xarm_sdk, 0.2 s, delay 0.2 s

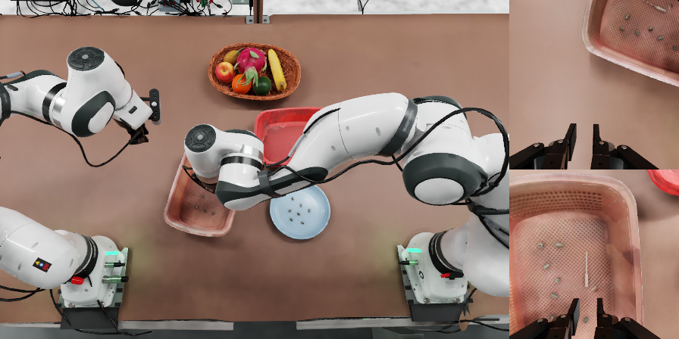R 201 135 88, -2 -2 -100, -27 -96 2, 24. L 345 356 189, 0 0 -100, -100 -9 0, 22. Camera -89 23 1049, 35 0 -94, -1 -100 0
right.set_servo_cartesian([200.7, 135.1, 87.9, 178.8, 0.6, -15.9])
right.set_gripper_position(227)
left.set_servo_cartesian([344.9, 356.1, 188.7, -179.7, -0.2, -84.7])
left.set_gripper_position(213)

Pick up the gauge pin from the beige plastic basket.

right.set_servo_cartesian([204.5, 141.7, 89.2, 179.6, -0.2, -16.6])
right.set_gripper_position(225)
left.set_servo_cartesian([344.9, 355.9, 188.8, -179.7, -0.2, -84.7])
left.set_gripper_position(208)
